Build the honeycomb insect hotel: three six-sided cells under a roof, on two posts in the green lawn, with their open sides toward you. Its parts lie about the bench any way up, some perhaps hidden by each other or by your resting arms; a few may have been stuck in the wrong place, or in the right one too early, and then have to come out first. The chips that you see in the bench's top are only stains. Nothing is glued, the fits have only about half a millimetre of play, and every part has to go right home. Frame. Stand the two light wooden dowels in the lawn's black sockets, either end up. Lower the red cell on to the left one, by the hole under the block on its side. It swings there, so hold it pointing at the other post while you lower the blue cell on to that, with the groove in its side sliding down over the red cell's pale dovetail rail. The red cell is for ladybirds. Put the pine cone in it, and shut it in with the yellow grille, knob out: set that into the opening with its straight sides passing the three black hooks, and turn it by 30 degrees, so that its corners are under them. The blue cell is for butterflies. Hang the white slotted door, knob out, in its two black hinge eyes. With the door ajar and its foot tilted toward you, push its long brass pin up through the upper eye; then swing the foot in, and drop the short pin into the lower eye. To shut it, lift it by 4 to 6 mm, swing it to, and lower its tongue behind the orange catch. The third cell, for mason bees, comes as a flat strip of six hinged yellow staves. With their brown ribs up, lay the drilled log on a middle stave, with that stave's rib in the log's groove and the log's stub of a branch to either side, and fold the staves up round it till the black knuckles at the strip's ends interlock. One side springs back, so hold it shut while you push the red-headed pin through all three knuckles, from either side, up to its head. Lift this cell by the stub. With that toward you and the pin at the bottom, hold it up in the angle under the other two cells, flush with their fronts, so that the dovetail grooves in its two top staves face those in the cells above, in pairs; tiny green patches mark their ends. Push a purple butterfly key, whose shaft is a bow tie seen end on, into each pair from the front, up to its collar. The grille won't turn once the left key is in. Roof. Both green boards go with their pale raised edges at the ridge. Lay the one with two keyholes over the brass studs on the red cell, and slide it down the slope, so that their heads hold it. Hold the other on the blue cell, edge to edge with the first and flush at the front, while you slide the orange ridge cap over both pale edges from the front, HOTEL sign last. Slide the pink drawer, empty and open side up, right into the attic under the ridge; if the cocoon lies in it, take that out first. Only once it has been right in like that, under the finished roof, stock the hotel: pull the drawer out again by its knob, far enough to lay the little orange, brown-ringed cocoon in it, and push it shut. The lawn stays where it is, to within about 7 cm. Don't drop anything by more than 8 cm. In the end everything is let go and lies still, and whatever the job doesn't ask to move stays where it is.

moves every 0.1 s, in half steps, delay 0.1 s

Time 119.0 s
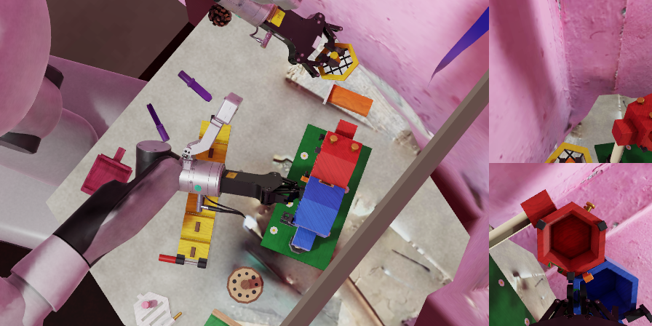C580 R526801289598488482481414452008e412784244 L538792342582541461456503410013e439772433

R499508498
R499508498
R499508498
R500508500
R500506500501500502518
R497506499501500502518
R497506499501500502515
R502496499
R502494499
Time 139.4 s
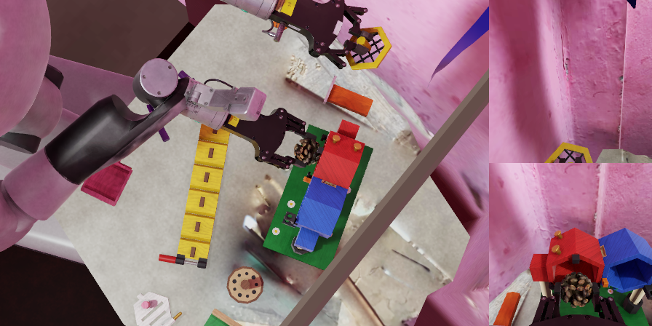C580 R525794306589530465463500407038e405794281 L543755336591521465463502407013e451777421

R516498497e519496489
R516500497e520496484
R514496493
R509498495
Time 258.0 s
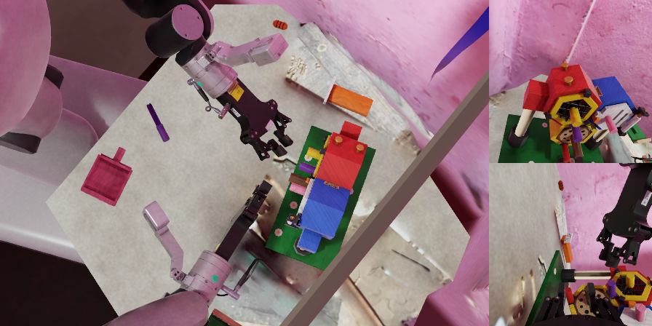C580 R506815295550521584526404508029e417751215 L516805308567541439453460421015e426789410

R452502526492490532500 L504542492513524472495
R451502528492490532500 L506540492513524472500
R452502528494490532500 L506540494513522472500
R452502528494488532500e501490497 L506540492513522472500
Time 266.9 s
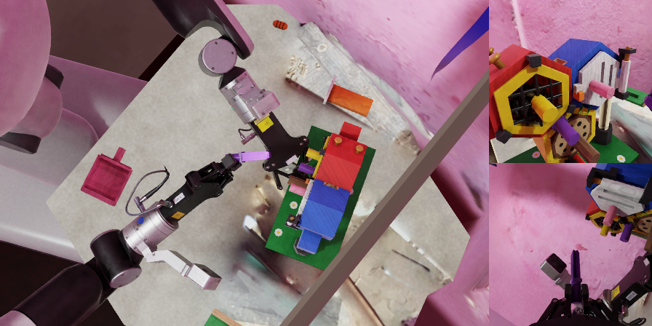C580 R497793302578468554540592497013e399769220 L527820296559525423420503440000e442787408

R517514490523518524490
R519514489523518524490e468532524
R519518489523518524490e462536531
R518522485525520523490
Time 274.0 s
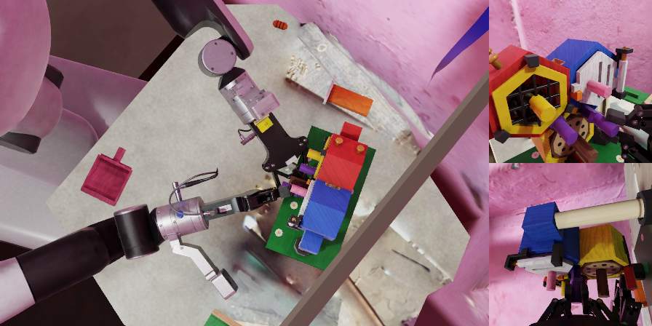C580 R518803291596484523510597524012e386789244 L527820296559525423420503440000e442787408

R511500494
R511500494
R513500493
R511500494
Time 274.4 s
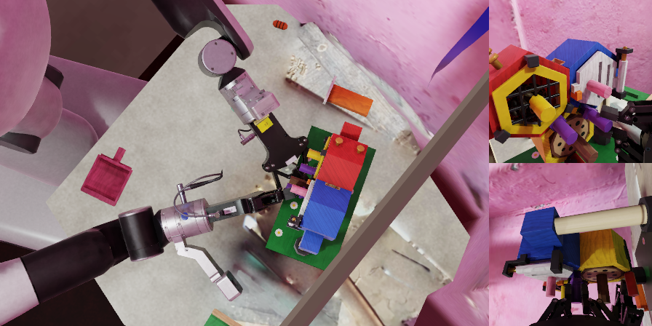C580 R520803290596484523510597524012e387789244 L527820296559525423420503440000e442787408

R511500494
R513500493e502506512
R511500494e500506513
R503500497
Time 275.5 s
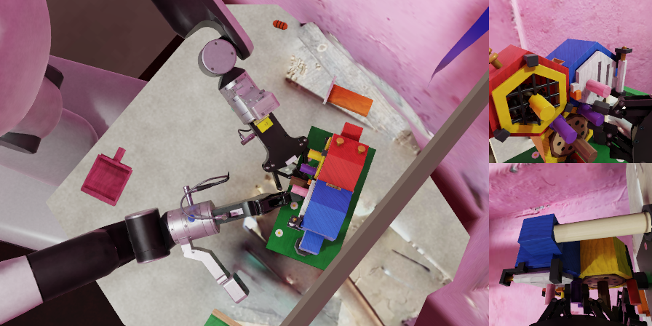C580 R523802290596484523510597524017e389790245 L527820295559525423420503440000e442787408

hold
hold
hold
R485502495
R471504491 L501500504
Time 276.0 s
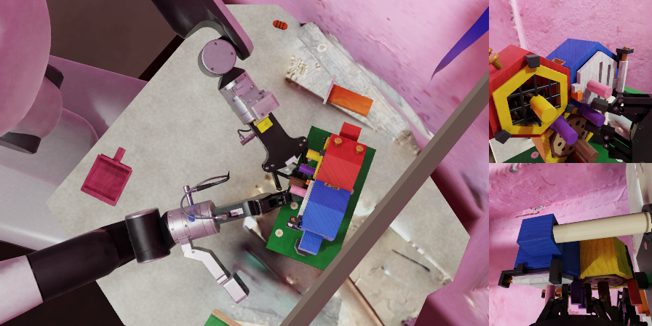C580 R522802290596484523510597524020e388790245 L527820295558525423420503440000e442787408

R464508489 L497500510
R468508492 L495500515
R476506494 L495502515
R490502495 L490502514
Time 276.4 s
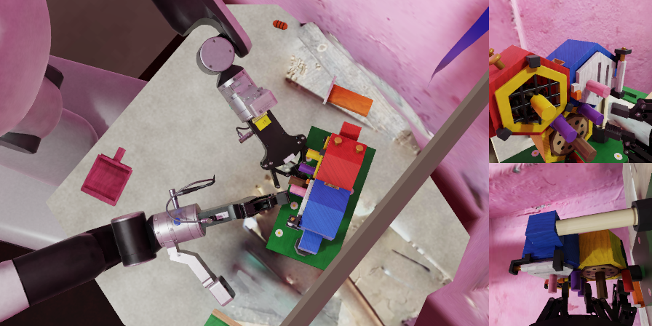C580 R516804288596484524510597524020e383789244 L526820297558525423420503440000e441786410

L488502513
L488502513
L489502512
L491502512
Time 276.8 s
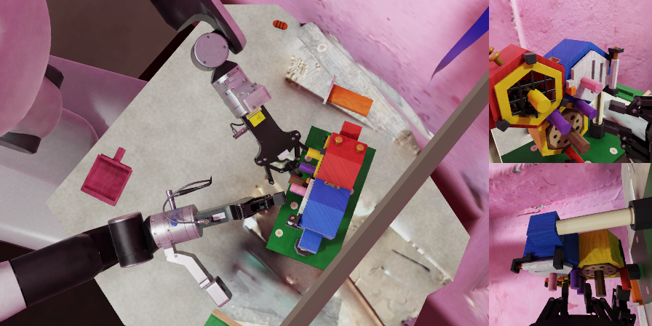C580 R515804288596485524510597524020e382789243 L523820298558525423420502440000e440786412

L491502512
L493502511
L496502508
L500502506
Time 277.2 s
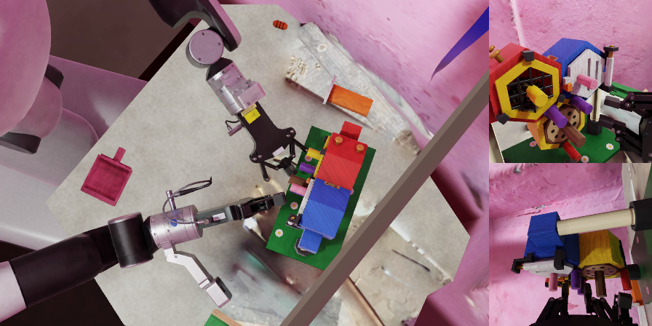C580 R515804288596484524510597524020e382789243 L521820299558525423420502440000e438786413

L502500506
L502502506
L502502506
L502502506
L503500503
hold
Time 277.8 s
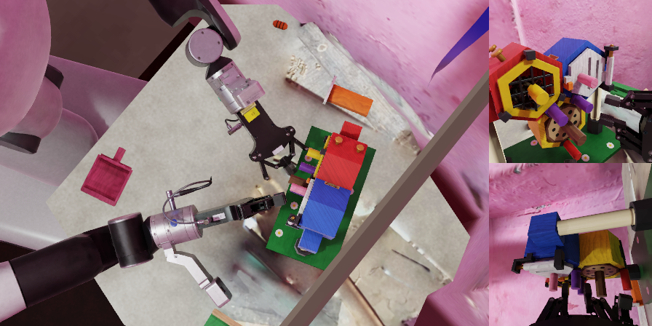C580 R515804288596484523510597524020e382788243 L521820300558525423420502440000e438786413

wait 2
R487508492491500503500 L491502486496496495500
R471516485483498506500 L482504473491492493500
R481524481474498509500 L478510468490494497500
R500526481468498511500 L487508475493496498500
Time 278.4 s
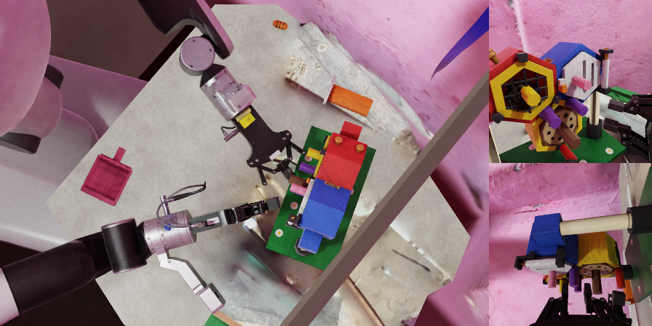C580 R513805286596489525507599515020e380786240 L520820297562520424422503437000e436787411

R510520480465496510500 L499504485
R513518476465496510500 L503504490
R513520472465496510500 L506500494
R511520471464496511500 L506498494
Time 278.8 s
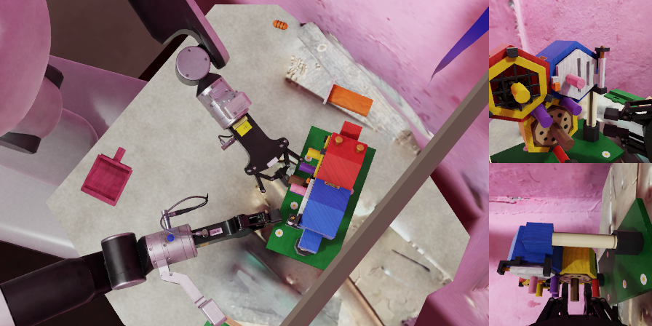C580 R514811281596504528499600491020e381782233 L520821295564518425423503436000e436789408

R511520466464498511500 L499500496
R511518464465498510500e506484481 L494498500
R507518461465498510500e506484481 L486496514
R508516457466498512500 L480496526
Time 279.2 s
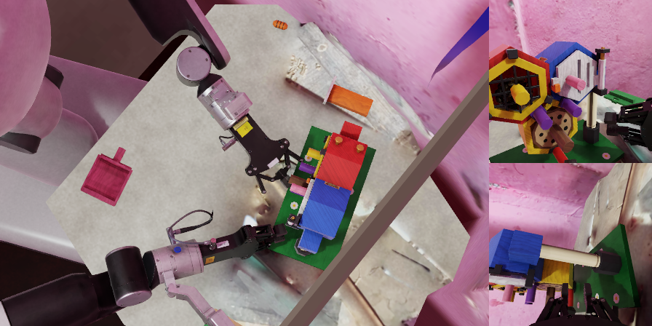C580 R516816274595519526491593465020e383778228 L519820295564518425423503436000e435788409

R507516455466496512500 L482494545
R507514455465496510500 L486488556500498500500
R505514449464498511500 L497484563501492502514
R505512447464498511500 L504482564503486503509e466486535
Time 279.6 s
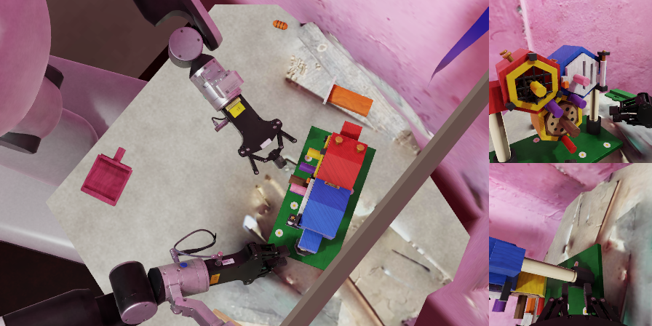C580 R517820264592534521484581443020e385774223 L517818304565518426424502435001e432786416

R504510446465498510500 L510480562503480503516e463490526
R503510444465496510500 L513478561504476505509
R504508439464496511500 L515478560504476505518
R504506435464498513500e507484489 L515474560502476506513
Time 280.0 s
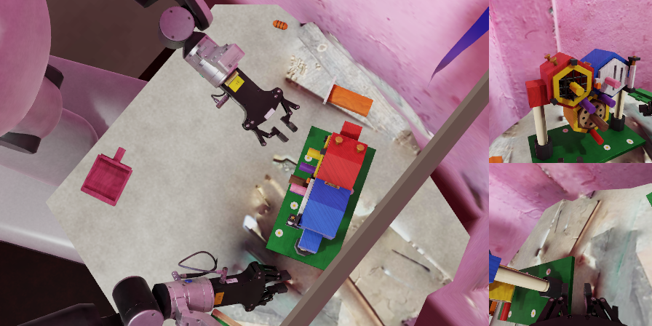C580 R517823253588545513479562424020e387769219 L520814318575522437435503424019e426783422

R502502434466498512504e505486490 L515476560502476506518
R503500431465500510500 L517474560504476505512
R502498427464500511500 L508488533503488503508
R501496432465498510500 L500496506e486502496
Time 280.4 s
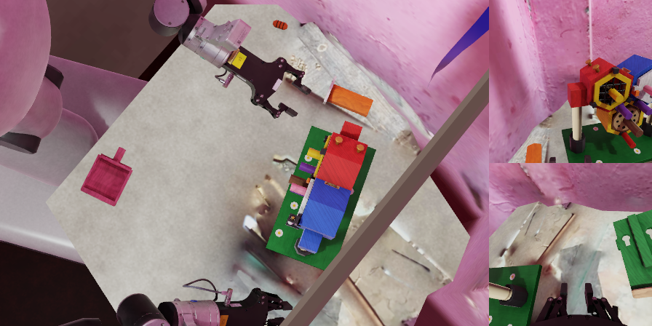C580 R517824240583555501476539411023e389765216 L524809330583526451449503414039e422782425

R501492432467498510500 Le489504493
R500492441472498510500
R502492453477500508500
R503496473488500502500
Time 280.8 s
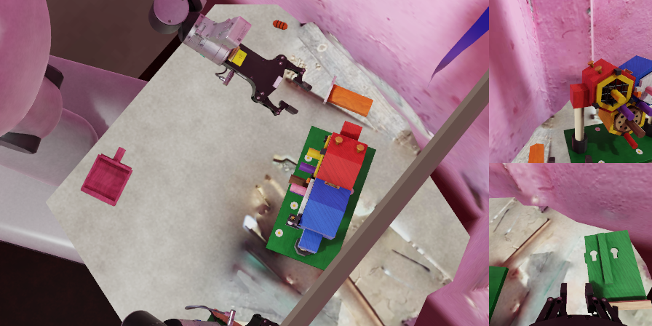C580 R517823227579560490475517405023e390761214 L524809330584526452449503414040e421782424

R501496478490500501500
R499498475489500504500
R499496475489500504500
R501496478491500503500
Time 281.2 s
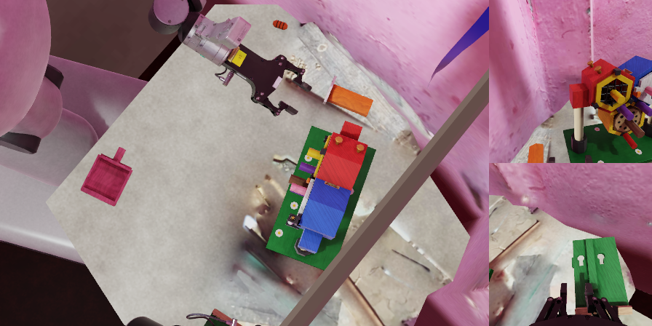C580 R517822223578561486475509403023e391760213 L523809330583526451449503414040e420782424

R500498481491500503500
R500498481492500503500
R500498483492500503500
R500498483492500503500
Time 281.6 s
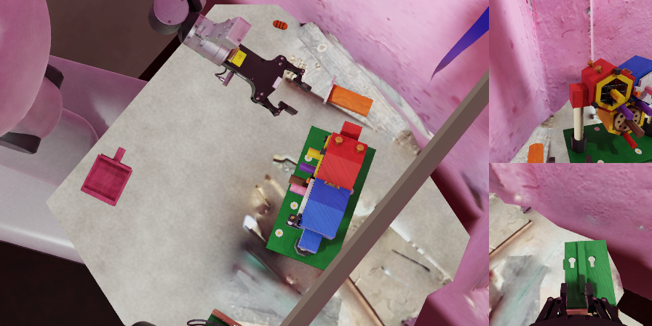C580 R517821220577562483476504403023e391759212 L523809330583526451449503414040e420782424

R500498487494500502500
R499500492
R499500496
hold
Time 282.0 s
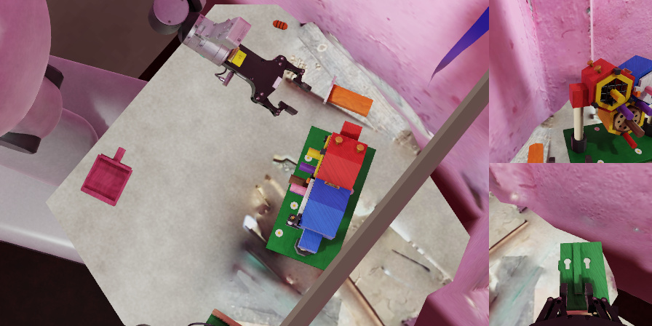C580 R517821218576562481476501403023e392759212 L523809330583526451449503414040e420782424

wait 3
R511514494498498501500
R520524491496496499500
R520524495
R518518498
R516514498500498500500
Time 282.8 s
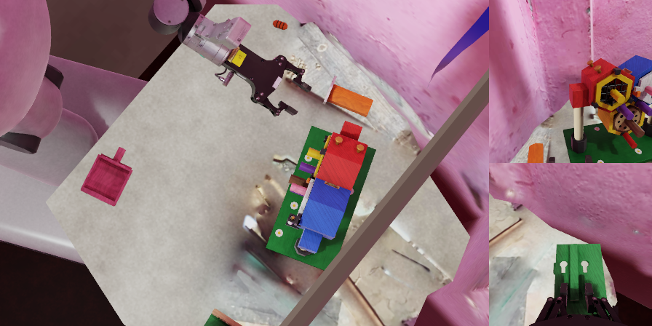C580 R520825216577561481477498403023e394761213 L523809330583526451449503414040e420782424

R515512499
R510510499
R511508500
R513508500
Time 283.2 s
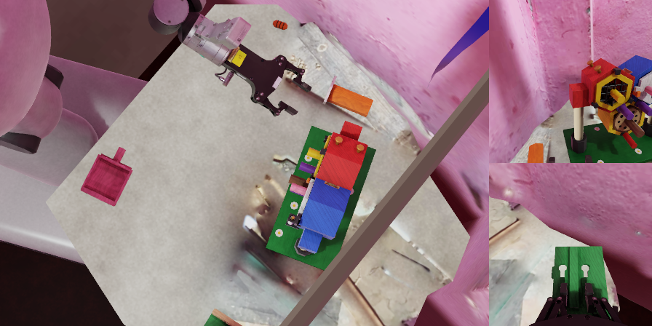C580 R522828215577561481478498402023e397762215 L523809330583526451449503414040e420782424

R513508502
R509506501
R505502502
hold
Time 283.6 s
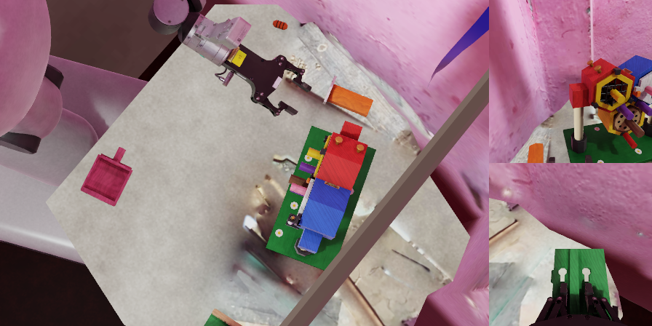C580 R524829215577561481478498402023e398763215 L523809330583526451449503414040e420782424

R501500504500498500476
R501500502500498500476
R500500500500500500487
R500500500500500500489
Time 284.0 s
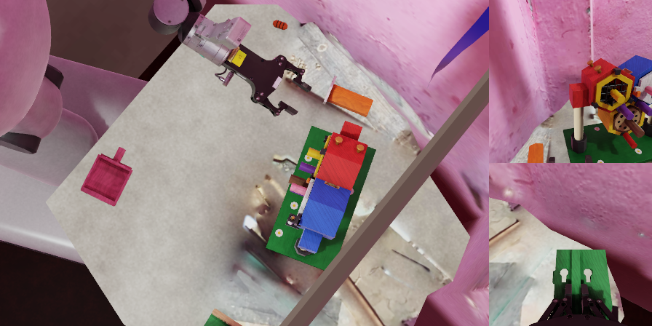C580 R524829215577561482479498402011e398763215 L523809330583526451449503414040e420782424

R500500500500500500489
R500500500500500500489
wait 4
R501470502
R499440504503498501490
R505412509501490502490
R509404514497484503490
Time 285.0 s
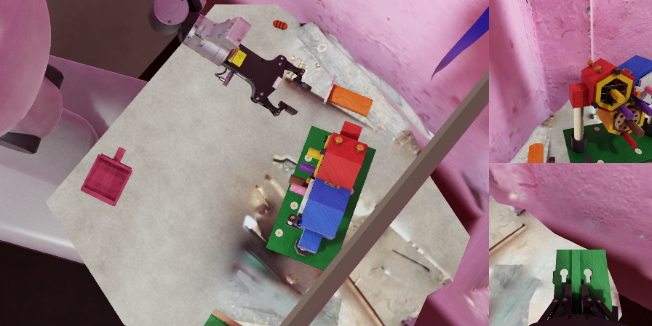C580 R524822217576563484481499402011e398760214 L523809330583526451449503414040e420782424

R514394527496476506490
R515390535494470508490
R517388541493466509490
R518392545493466509490
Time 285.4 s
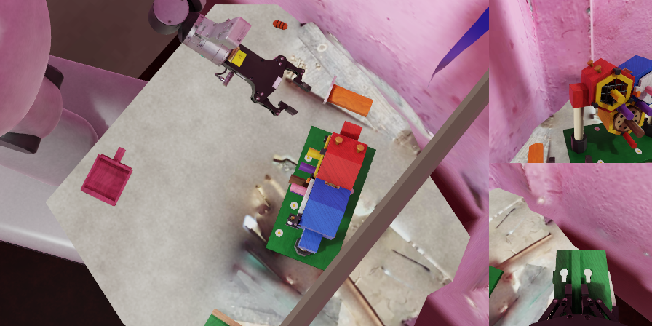C580 R525803223573569497500495400011e399752210 L523809330583526451449503414040e420782424

R518400551494466508490e539470497
R518406557494466508490e545466501
R518416562494466508490
R518420564493466509490
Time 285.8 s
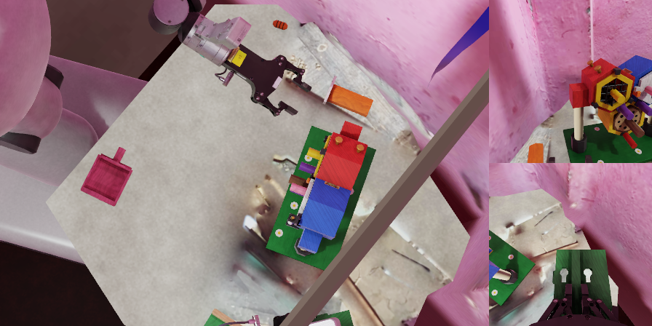C580 R527786235565575512526492404011e408744209 L523809330583526451449503414040e420782424

R516428569493466509490
R518432574494464508490
R517446571494468508490
R517454564492472507490
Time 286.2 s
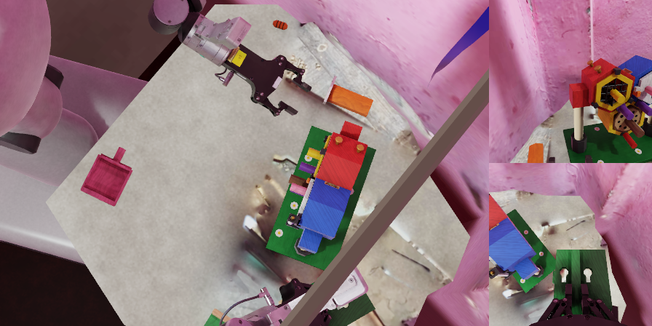C580 R529773249554581524550492414011e419734211 L523809330583526451449503414040e420782424

R510468552494478506490e538442518
R511472555496478506490e538442523
R511474560494474506490
R512476557494478506490
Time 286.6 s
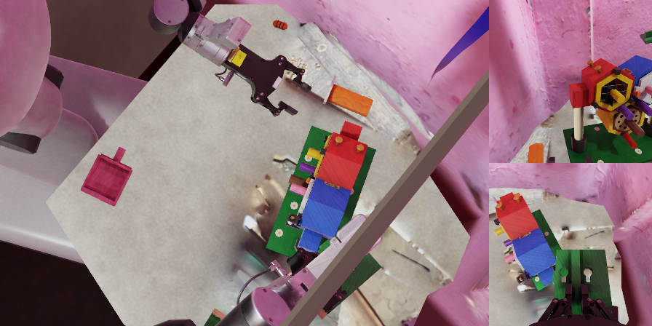C580 R531768261544585530565493425011e428723216 L523809330583526451449503414040e420782424

R512482557494478506490
R513486566494474506490
R512488564496478506490
R512492564496478508490
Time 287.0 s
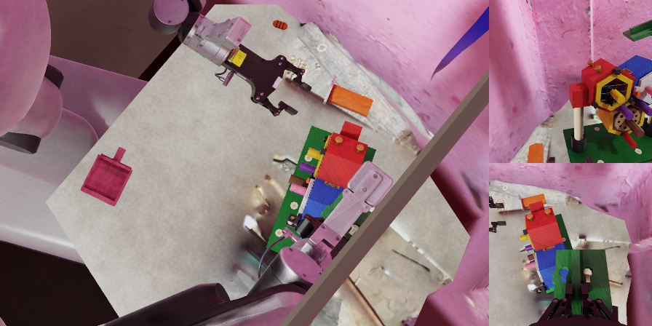C580 R533765274534588534578494437011e437716224 L523809330583526451449503414040e420782424

R512498568494476508490
R512498568494476506490
R512504568494478506490
R514510569494480506490e541478574
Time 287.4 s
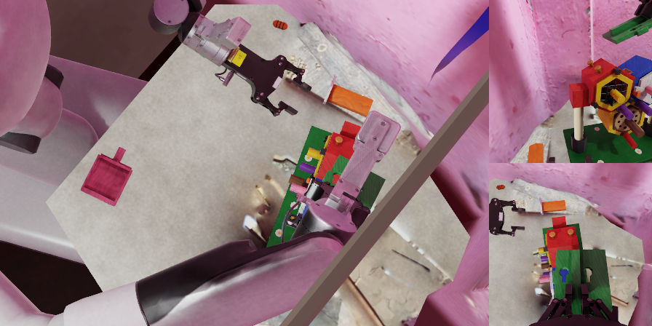C580 R535765287523591536587497451011e446711235 L523809330583526451449503414040e420782424

R511510566496480506490e537482574
R511516549497488503490
R510522539499494503490
R505526532499496503490
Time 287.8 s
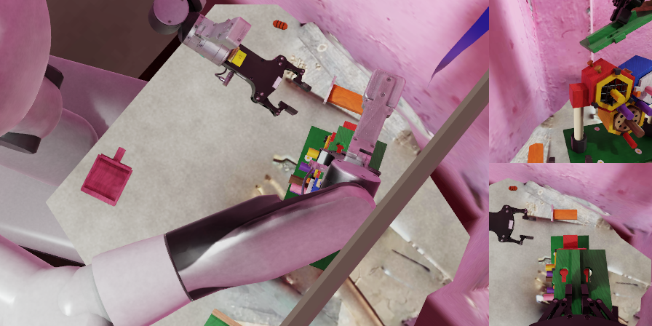C580 R537767298516592536592498461011e452709247 L523809330583526451449503414040e420782424

R503524527499496503490
R503514514
R501516508
R499518504e503496508
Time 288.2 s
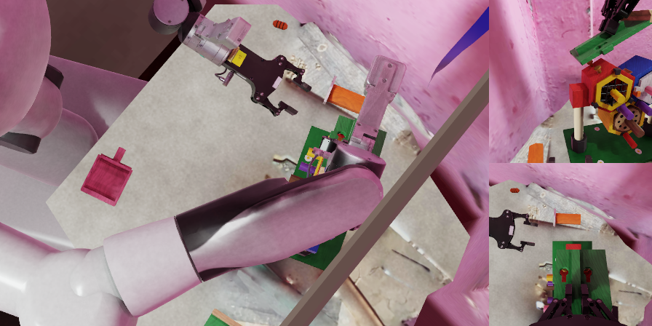C580 R538770303515592535593499463011e454710252 L523809330583526451449503414040e420782424

R499520504e503496508
R503514501
R500514506
R500516506
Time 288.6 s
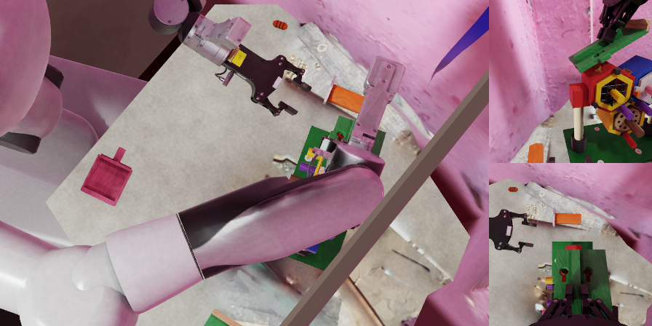C580 R539773303515592535593499463011e455710252 L523809330583526451449503414040e420782424

R498514505
R499508503
R499504503
R499504503
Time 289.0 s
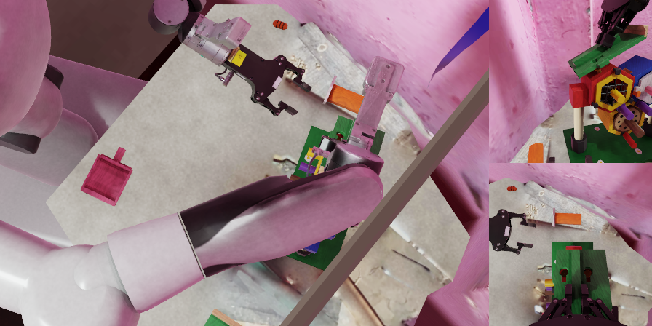C580 R539775304515593535593499463011e455711253 L523809330583526451449503414040e420782424

hold
hold
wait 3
R502502499497500503490
R502504499493500505490
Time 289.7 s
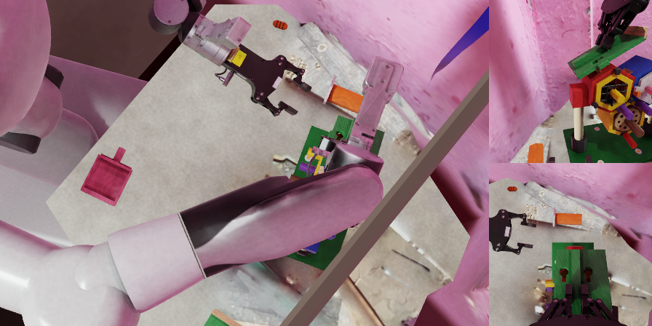C580 R538776304514593535593500463011e455711253 L523809330583526451449503414040e420782424

R502502499495500504490
hold
R502498495
hold
